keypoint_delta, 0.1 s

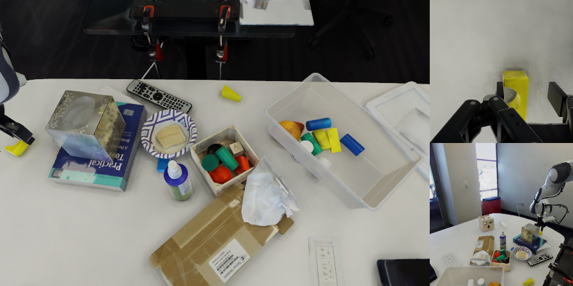R -513 649 343, 3 100 2, 91 -1 -42, 54. Camera 687, 0 89 45, 100 0 0

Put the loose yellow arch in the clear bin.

R491519493499500494491502498
